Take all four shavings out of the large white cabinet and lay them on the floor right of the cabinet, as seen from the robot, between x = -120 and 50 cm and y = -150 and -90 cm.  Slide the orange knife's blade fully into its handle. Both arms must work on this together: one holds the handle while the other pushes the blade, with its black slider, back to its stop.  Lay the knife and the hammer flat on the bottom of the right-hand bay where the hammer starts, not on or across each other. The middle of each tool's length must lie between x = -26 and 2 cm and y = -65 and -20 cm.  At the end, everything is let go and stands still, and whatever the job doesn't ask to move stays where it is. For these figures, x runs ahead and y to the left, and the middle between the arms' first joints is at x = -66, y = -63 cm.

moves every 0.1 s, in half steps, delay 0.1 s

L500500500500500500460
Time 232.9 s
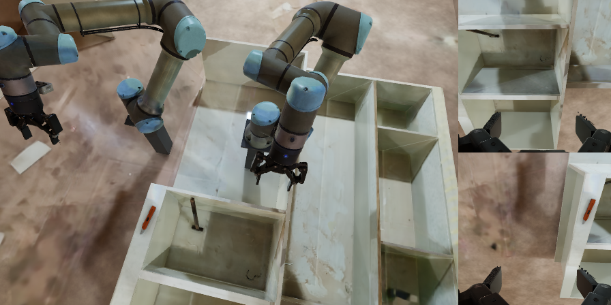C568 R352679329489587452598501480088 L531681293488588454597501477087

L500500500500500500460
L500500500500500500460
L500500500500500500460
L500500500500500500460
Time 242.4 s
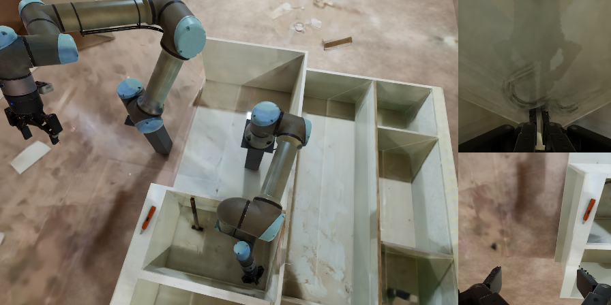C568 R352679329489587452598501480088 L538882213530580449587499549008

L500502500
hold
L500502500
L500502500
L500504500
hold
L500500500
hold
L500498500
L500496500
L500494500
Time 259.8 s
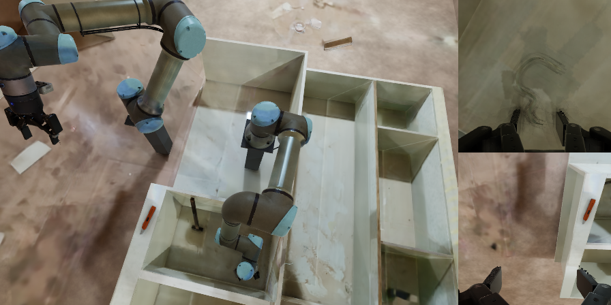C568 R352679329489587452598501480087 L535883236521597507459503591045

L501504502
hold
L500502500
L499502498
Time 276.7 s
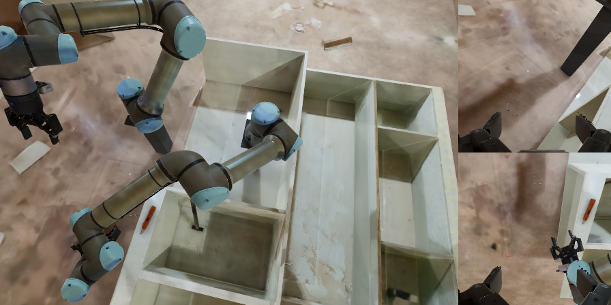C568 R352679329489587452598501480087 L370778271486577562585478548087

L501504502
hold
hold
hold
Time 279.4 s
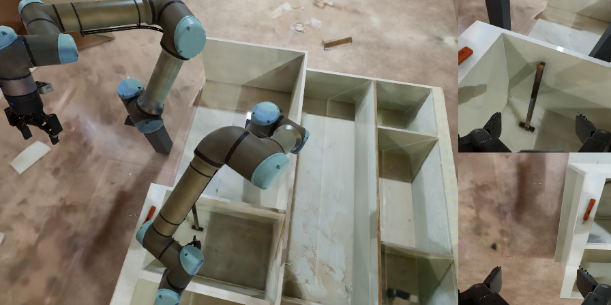C568 R352679329489587452598501480087 L453778265500579561599490514087

L489564533504512502500
L476704617518536503500
L476692611517534501500
L496738663525544502500
L513684640518534503500
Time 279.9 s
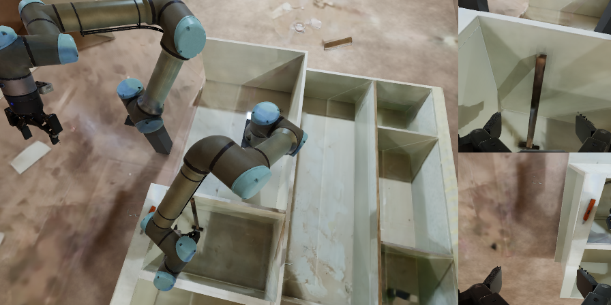C568 R352679329489587452598501480087 L450805280509574566600491496087

L516656625517530501500
L505544537506508500500
hold
L501504502
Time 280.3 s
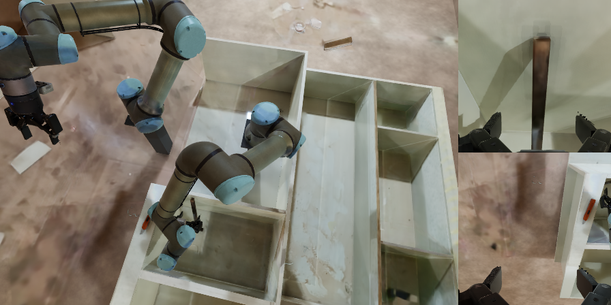C568 R352679329489587452598501480087 L451826296518569570598493481087

L503502503
L501502502
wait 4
L504518515
L516550541497500500500
L521564553
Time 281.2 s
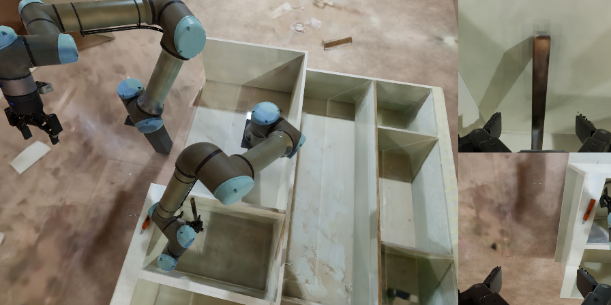C568 R352679329489587452598501480087 L452828298518569570598493481087

L514542535
L503512510
hold
hold
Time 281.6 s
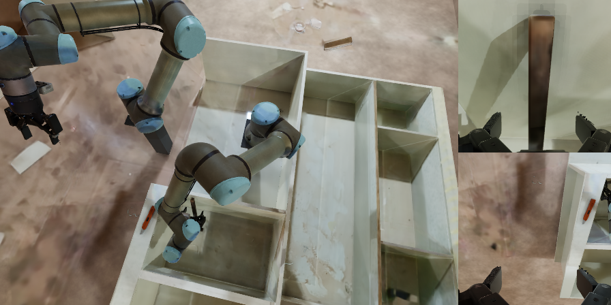C568 R352679329489587452598501480087 L454834303518569570598493481087

hold
L500500500500500500460
L500500500500500500460
L500500500500500500460
L500500500500500500460
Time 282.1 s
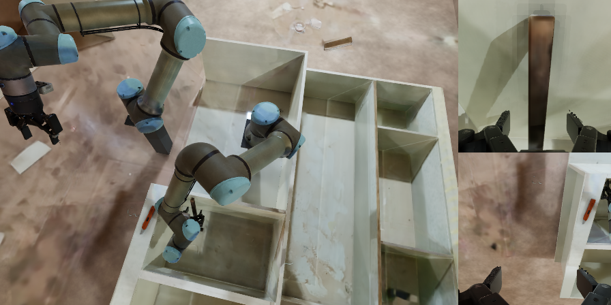C568 R352679329489587452598501480087 L454834303518569570598493481062

L500500500500500500460
L500500500500500500460
L500500500500500500471
L500500500500500500479
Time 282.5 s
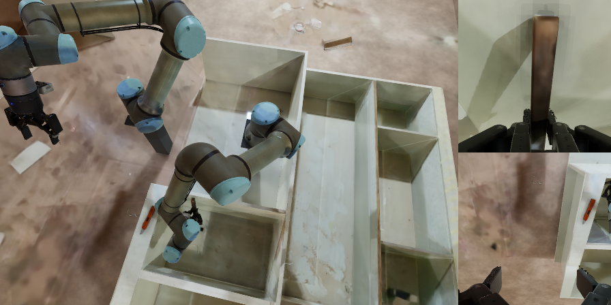C568 R352679329489587452598501480087 L454834303518569570598493481021

L500500500500500500479
L500500500500500500479
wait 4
L505488496
L508474494
L522450486502504509490
L533434480503506516490
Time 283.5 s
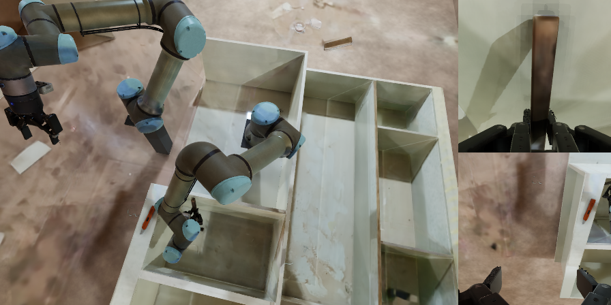C568 R352679329489587452598501480087 L455832303518569570598493481021

L549422474505510527490
L553422473504512533490
L556430477505516540490
L551440480505516540490
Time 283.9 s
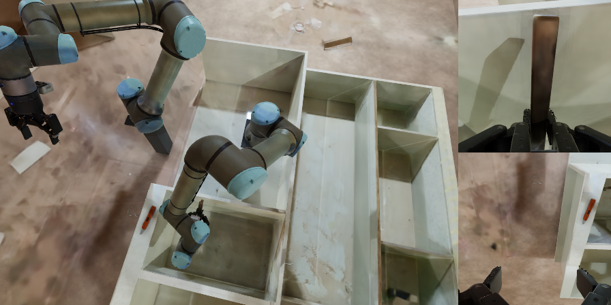C568 R352679329489587452598501480087 L464819299511570571596510475021

L548450483502516540490
L547452484501516538490
L547458487499516540490
L545460488499516540490
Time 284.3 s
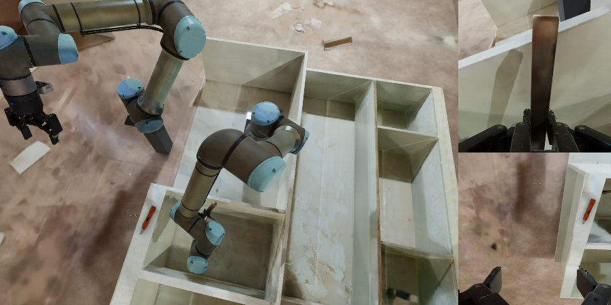C568 R352679329489587452598501480087 L473810296502570571588533465021

L541468489498514535490
L534472490497514531490
L519484495497508518490
L509492498499502508490
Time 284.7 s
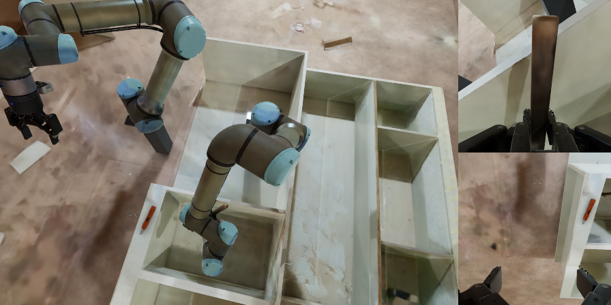C568 R352679329489587452598501480087 L480804294493570571575550457021

hold
hold
hold
hold
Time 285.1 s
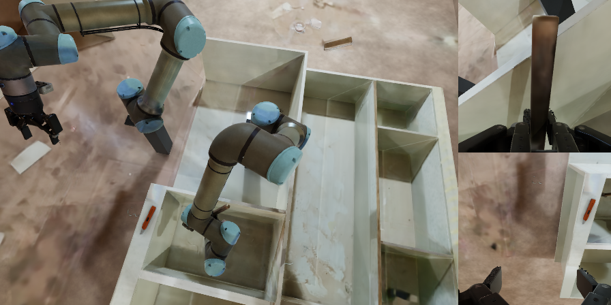C568 R352679329489587452598501480087 L480804294492570571574552457021

L498506494497502503490
L495524481492506509490
L490550464487512519490
L489578447483518530490
L488600429477524538490
L489620418469530544490
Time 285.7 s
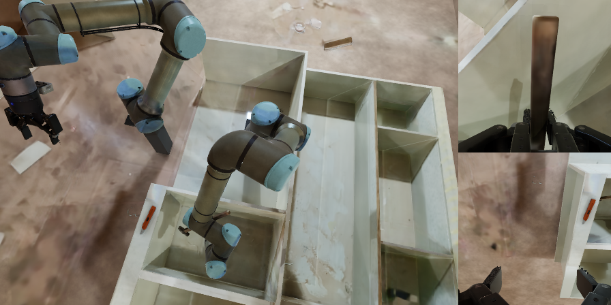C568 R352679329489587452598501480087 L478813287488575566563557447021

L489632412463534546490
L495642410459538548490
L499644409456542547490
L506644414452544545490
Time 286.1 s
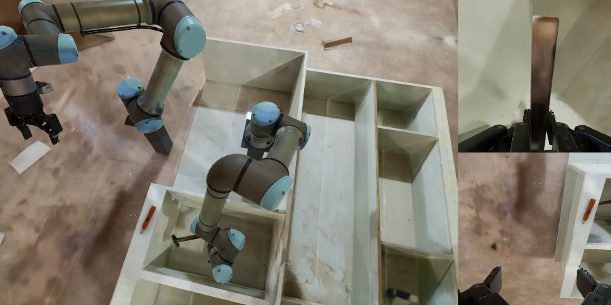C568 R352679329489587452598501480087 L476837271477583551532556423021

L511638420449544542490
L516632429450544537490
L520622439450542531490
L521608451454540526490
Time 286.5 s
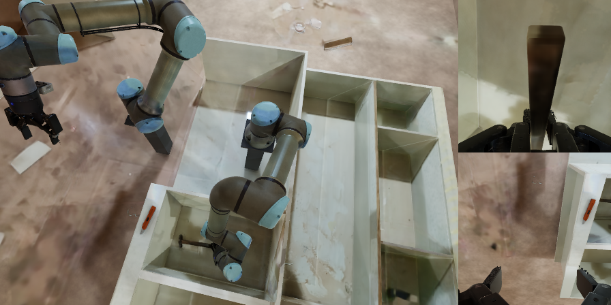C568 R352679329489587452598501480087 L478861257466589531496532405021

L523592462458534522490
L522574471466530515490
L519554482473522512490
L512532490484514506490
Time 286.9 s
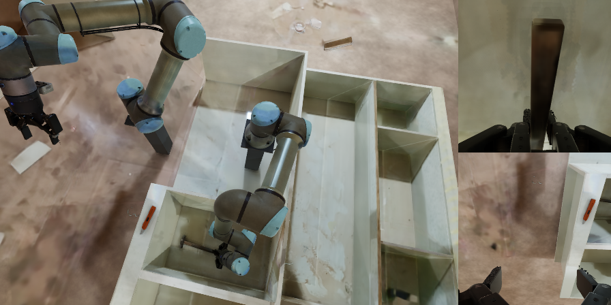C568 R352679329489587452598501480087 L482877250460590517473506404021

L506516498493504504490
L502504499
hold
hold
